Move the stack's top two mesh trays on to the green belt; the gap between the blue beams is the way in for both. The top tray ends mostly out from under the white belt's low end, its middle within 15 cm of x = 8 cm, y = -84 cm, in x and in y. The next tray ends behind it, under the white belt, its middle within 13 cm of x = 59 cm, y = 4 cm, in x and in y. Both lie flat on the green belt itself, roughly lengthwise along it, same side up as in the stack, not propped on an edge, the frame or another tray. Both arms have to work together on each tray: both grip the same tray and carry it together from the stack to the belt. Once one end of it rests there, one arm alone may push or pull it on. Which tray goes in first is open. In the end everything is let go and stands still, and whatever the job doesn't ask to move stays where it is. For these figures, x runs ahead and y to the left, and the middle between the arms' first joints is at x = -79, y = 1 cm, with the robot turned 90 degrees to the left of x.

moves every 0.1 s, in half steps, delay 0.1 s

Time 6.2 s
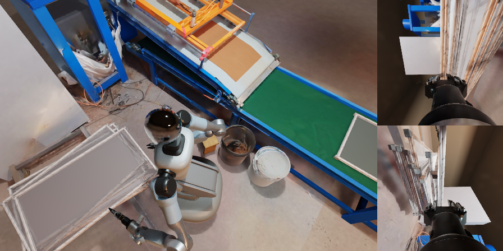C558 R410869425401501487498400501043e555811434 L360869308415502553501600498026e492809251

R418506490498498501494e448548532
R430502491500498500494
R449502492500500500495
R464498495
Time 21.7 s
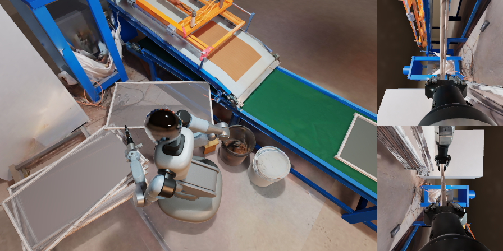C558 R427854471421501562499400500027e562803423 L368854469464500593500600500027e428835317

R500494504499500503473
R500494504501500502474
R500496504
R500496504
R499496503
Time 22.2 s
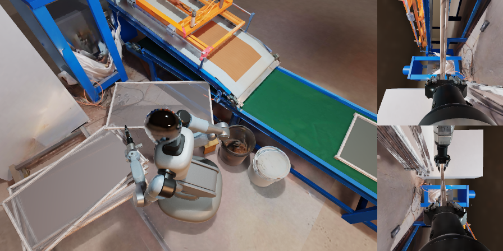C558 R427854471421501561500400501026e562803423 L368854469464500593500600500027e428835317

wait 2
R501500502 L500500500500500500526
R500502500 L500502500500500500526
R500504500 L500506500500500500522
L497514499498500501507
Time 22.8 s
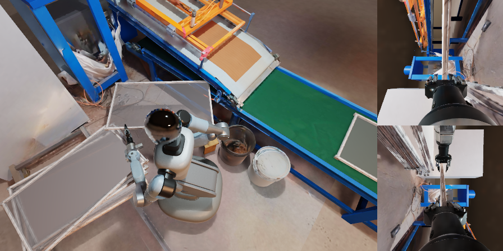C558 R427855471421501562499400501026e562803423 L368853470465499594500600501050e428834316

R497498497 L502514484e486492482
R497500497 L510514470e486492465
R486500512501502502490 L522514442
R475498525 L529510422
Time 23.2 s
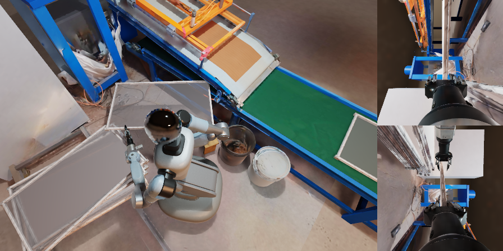C558 R426856472422501562499400500026e560805423 L370853464465499594499600501052e428834309

R456498556501508502490 L532506401499496498500
R441492578501512504490 L530504393497492497500
R429484593502516506490 L525500380497488497500
R428486595502518506490 L519492370499486498500
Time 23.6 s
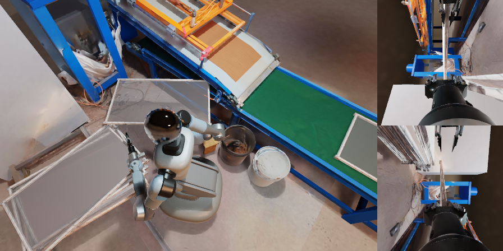C558 R416857487427502569499400501027e552815427 L374851443460499591499600501052e434832290

R430488599503520503490 L510492364499484498500
R431488601503520503490 L504494365497484499500
R436486603503520503490e406568503 L496494366497484499500
R438488604501520504490e400562497 L491498364497484497500
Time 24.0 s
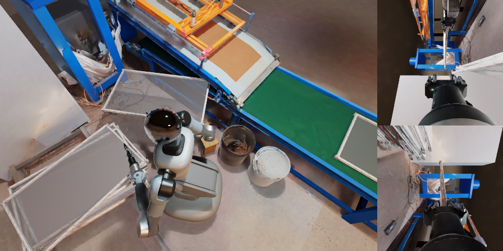C558 R403857508438501579499400500027e535829432 L374847415449498586499600502052e443824268

R446490608501522504490 L483500365497484497500
R449490611503522501490 L479500366496484500500
R452492612503522501490 L473504367496484500495
R455490615503520501490e386532511 L470506366497486497495
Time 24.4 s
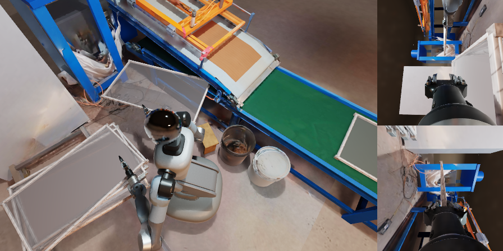C558 R393857531451500587500400500026e514838435 L369844388440498580499600502051e449812252

R464494615501520502490e386526507 L466508365495484498500
R471494617501520502490 L462510367495484498500
R480496618502520499490 L461512369495484498500
R488496621502520499490e398496536 L455514367496484500500
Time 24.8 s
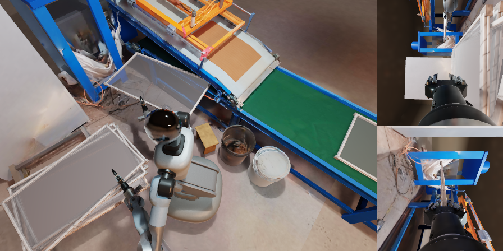C558 R387856555464500593500400500026e493841440 L361843362431498572499600502047e453797241

R499496621502518499490e405490532 L453516366495484498500
R507498620500518500490 L448520366495482498500
R521496618502516499490 L447520368495482498500
R533496616502514499490 L445524369495482498500
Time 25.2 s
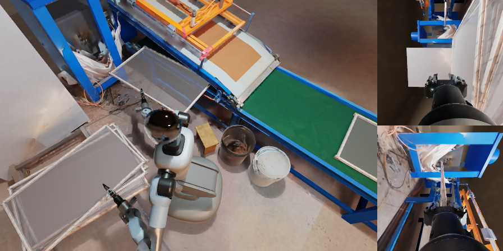C558 R389856579476500597501400500026e477838449 L351843336423498564499600502047e454786236

R548498610502512499490 L440522367493482499500
R556494607502508499490e469472547 L440524367493482499500
R567494598502506499490e489476543 L437526370495480498500e509496496
R578494592 L435532371495478498500e509508501
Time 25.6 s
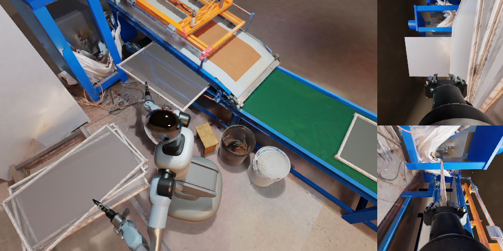C558 R400856601483500598501400500026e472833459 L338844311416498554499600501047e454782234

R588494585 L434536371495476498500
R592496580 L432538372495474498500
R594496568 L425540377497472499500
R593494560 L425546381497470499500
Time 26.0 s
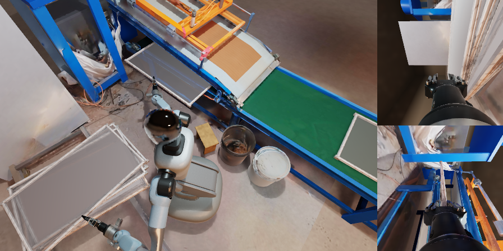C558 R418856617483500599501400500026e477828468 L324850288407499538499600500047e454788237

R592494552 L423560389497466497500
R591494545 L422568396497462497500
R592496541 L429584419497466499500
R591494539502498499490 L434594436497470499500
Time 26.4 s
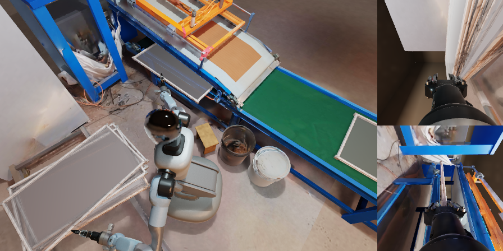C558 R436857626483500599501400500026e485825474 L308862270401499515499600500047e450802245

R589494535500496500490 L455584458497482497500
R588494532499494498490 L474564472497492497500
R567496523 L488536475497496497500
R547498516 L499520486
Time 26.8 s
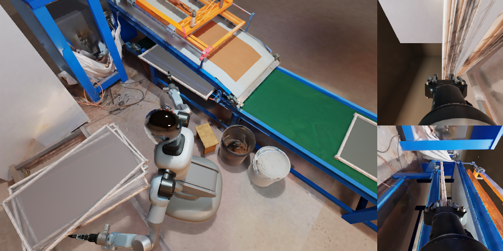C558 R453856632480501598501400501026e492822477 L301874265400499507499600500047e445814255

R520500507 L503510490
R508500503e512492508 L503510492
Re510494504 L503510492
L503510492
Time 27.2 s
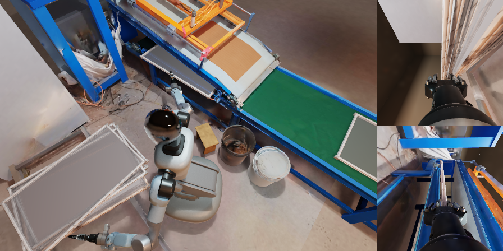C558 R455856633480501598501400501026e494821478 L301874265400499507499600500047e444814255

L503506492
L502504495
L503504497
L502504499
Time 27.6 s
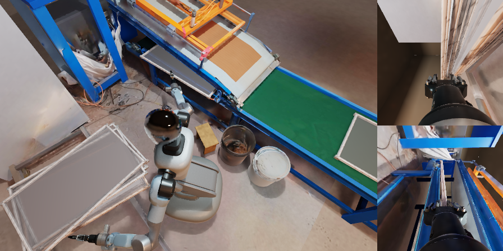C558 R456856633480501598500400501026e495821479 L302875264400500507500600499047e444814255

hold
hold
hold
R507494506488500498490
R515490511480504497490
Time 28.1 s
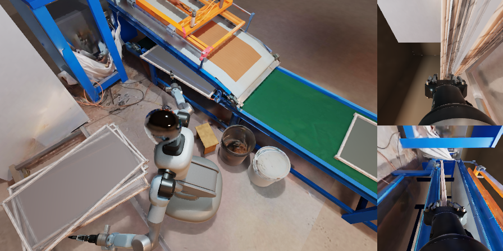C558 R456856634480504598499400504028e497820479 L302875264400500507500600499047e444814255

R530480522470510495472
R542482529461514494470
R556484538471514499466
R561492545483514500462
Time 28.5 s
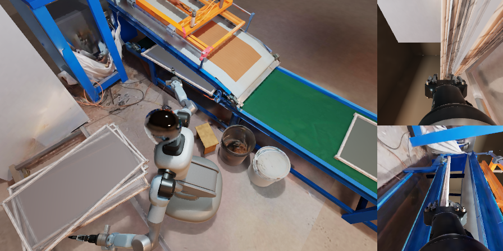C558 R463849640487524596497403524039e502816482 L302875264400500507500600499047e444814255

R569518516487514499461
R569524485489512500461
R557530449494508500490
R545528428496506501490
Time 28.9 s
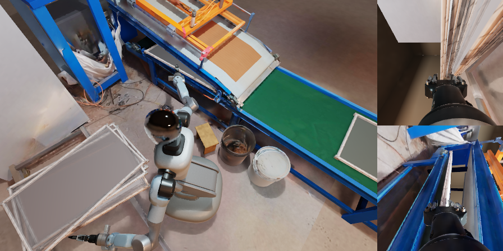C558 R474849640494528596497404528041e507815481 L302875264400500507500600499047e444814255

R523532422503502503490e559540433
R509532425510500503490e545538435
R513538436511500500490
R522540448508500503461
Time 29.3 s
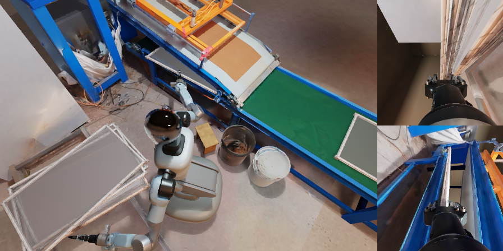C558 R478854626495521598498402521038e517822469 L302875264400500507500600499047e444814255

R543528452503502503462
R560520450499502503463
R568514449498504501490
R571514446
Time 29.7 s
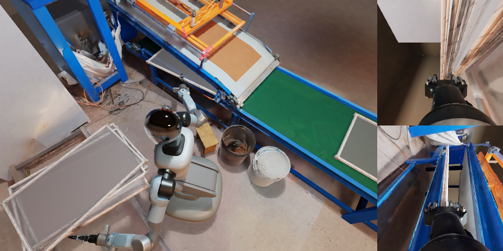C558 R487855617495518598499402518037e524825459 L302875264400500507500600499047e444814255

R575514435496506501490
R583514428496506501490e564494429
R586516418499506503490e566490422
R589514415503506501490
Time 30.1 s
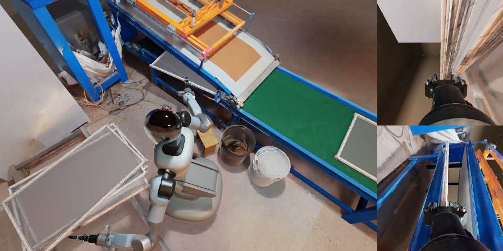C558 R500856604496517598500402517037e534825446 L302875264400500507500600499047e444814255

R590508412508504499490
R587502416513504501490
R565506431512502502466
R548506447507502501468e529482454
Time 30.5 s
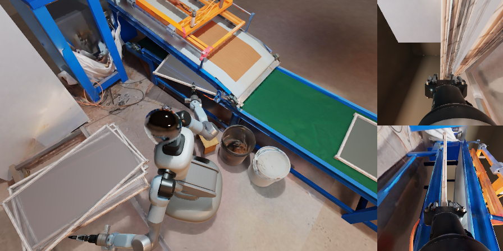C558 R515856588498509600500400509031e542824431 L302875264400500507500600499047e444814255

R527506472503502501469e522484480
R512510487499500498471
R504510494498502501471
R504510494498502501471
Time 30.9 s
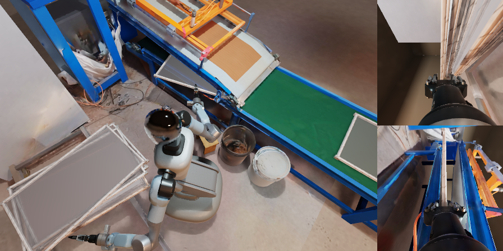C558 R518856585498506600500400506029e545822427 L302875264400500507500600499047e444814255

R504510494
R504510494
R504510494
R505510496
R505510496
R504510494
R504510494
R505508496
R503508497
R503508497
R503508497
R503508497
R503508497
R502506499
R502504499
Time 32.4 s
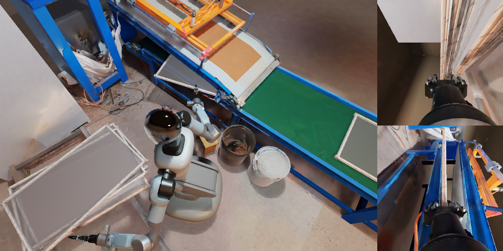C558 R519856585499507600500400507030e545823427 L302875264400500507500600499047e444814255

R502504499
R502504499
R500504500
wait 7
R500500500500500500528
R500500500500500500528
R500494500500498500523
R500486504502498499507
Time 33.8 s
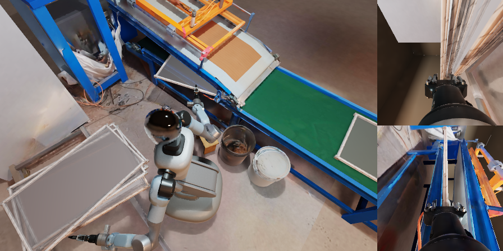C558 R519859584499509600500400509055e545823426 L302875264400500507500600499047e444814255

R498484505
R495488504
R496492501
R498496501
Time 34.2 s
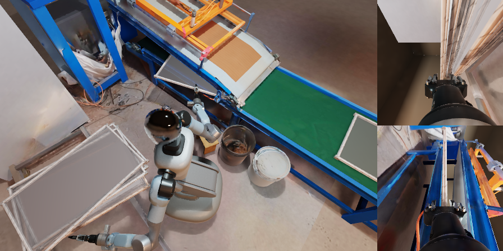C558 R519857585498508600500400508056e545822426 L302875264400500507500600499047e444814255

hold
hold
R487498488
R474500474503496501500
R450506455503492501500
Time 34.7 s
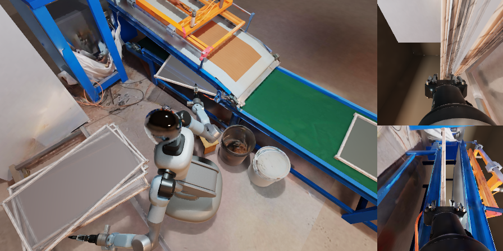C558 R516856583497506600500400506056e546822426 L302875264400500507500600499047e444814255

R435508446503492501500e518486480
R405502478503492501500e508492520
R383502514500492500500
R364496542503492501500
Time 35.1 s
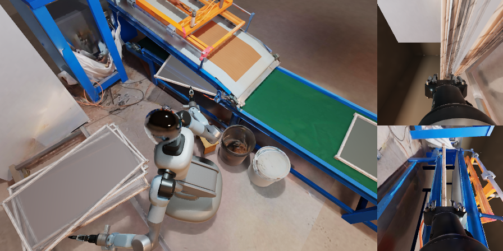C558 R499856579492505600500400505056e544823428 L302875264400500507500600499047e444814255

R363502550503494501500
R367508555501494502500
R367510555e426526579
R369510555500496500500
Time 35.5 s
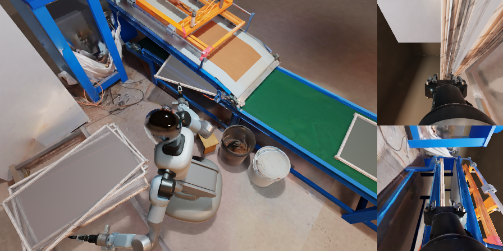C558 R471856590488502599500400502056e531828443 L302875264400500507500600499047e444814255

R366510553500494500500
R371512554500494500500
R369510555
R374508557500496500500
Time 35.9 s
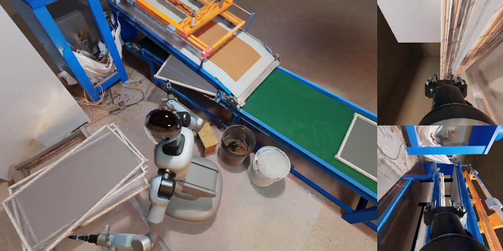C558 R443856601483501599500400501056e512831458 L302875264400500507500600499047e444814255

R380508556500496500500
R421510562500498500495e398488547
R454512563500498500495
R487514553497502499495
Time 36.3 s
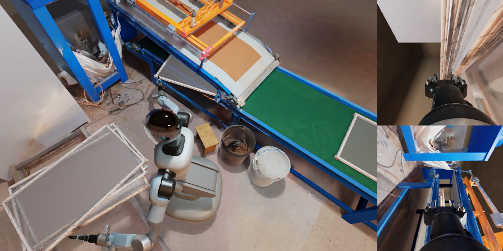C558 R425855613480499598501400499052e493829468 L302875264400500507500600499047e444814255

R494512539
R497510519497500499460
R500506506499500498460
R501508497500500500461
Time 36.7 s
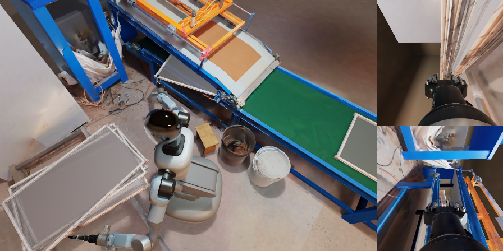C558 R424856618481500598500400501026e487826472 L302875264400500507500600499047e444814255

R499504498500500500474
R499504498500500500474
R500504500500500500474
hold
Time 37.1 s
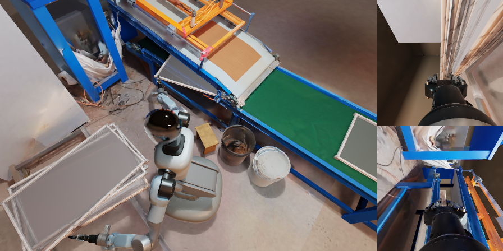C558 R424856618481500598500400500026e487826472 L302875264400500507500600499047e444814255

hold
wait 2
R501506504
R502512510
R521514530498494501490
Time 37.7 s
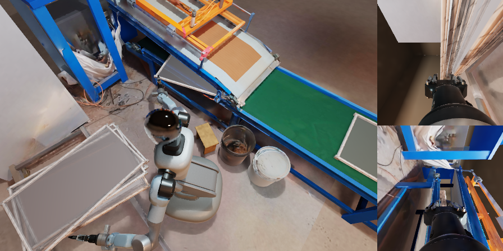C558 R424857619481500598500400500026e486825474 L302875264400500507500600499047e444814255

R537514550498490501490
R571510554
R592514547
R604512538497508497490
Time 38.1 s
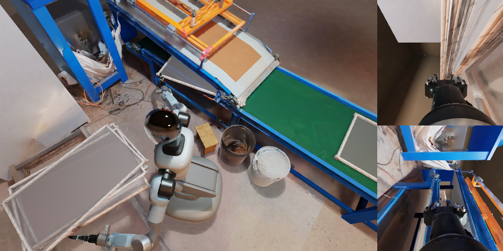C558 R433857628474499597501400499027e487821479 L302875264400500507500600499047e444814255

R608510534494512496490
R607506530492514497490
R605504531490514497490
R602506519488512496490
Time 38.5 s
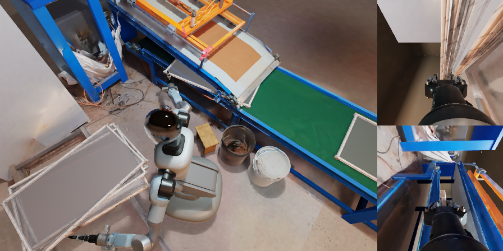C558 R452856635481503598500400503027e495819481 L302875264400500507500600499047e444814255

R605504510488512496490
R600502480493512499490
R594500456500512500490
R585502438502512499490e592516446
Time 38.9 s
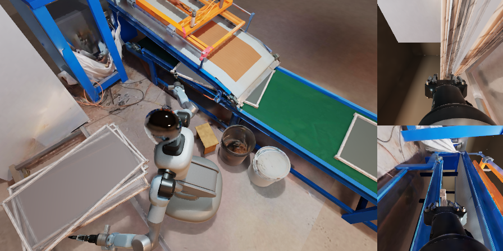C558 R471857631489507599500400507029e508820476 L302875264400500507500600499047e444814255

R586500435502512499490e590510445
R583500432504508499490
R583500432504508500490
R585500432504508500490
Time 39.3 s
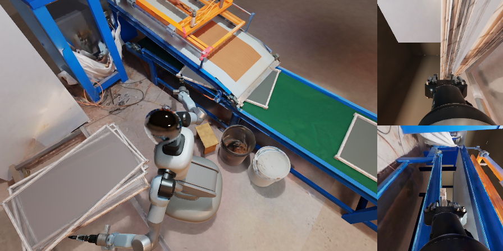C558 R487857618495504600500400504028e524822463 L302875264400500507500600499047e444814255

R585500432503508501490
R587500433502508499490
R594500432504510499490
R577500445502508499490
